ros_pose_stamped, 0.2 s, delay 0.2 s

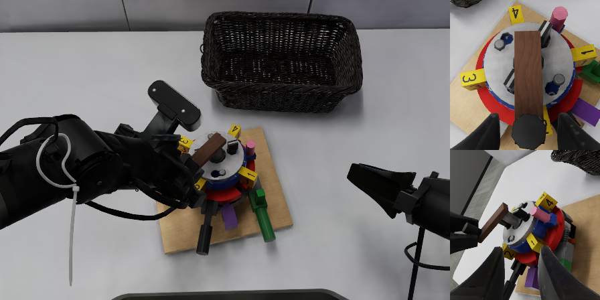R 235 -173 207, 58 77 -26, 40 -54 -74, 24. L 265 57 175, 41 -38 -83, -69 -73 0, 35. Camera -9 9 698, 50 -1 -87, -1 -100 1
right_pose: {position: {x: 0.2351, y: -0.1728, z: 0.2070}, orientation: {x: -0.792, y: -0.022, z: -0.380, w: 0.477}}
right_gripper: {position: 0.0235}
left_pose: {position: {x: 0.2652, y: 0.0569, z: 0.1748}, orientation: {x: 0.888, y: -0.355, z: 0.272, w: 0.108}}
left_gripper: {position: 0.0354}

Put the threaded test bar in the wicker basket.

right_pose: {position: {x: 0.2350, y: -0.1729, z: 0.2072}, orientation: {x: -0.792, y: -0.022, z: -0.381, w: 0.476}}
right_gripper: {position: 0.0236}
left_pose: {position: {x: 0.2659, y: 0.0536, z: 0.1656}, orientation: {x: 0.888, y: -0.350, z: 0.277, w: 0.109}}
left_gripper: {position: 0.0361}
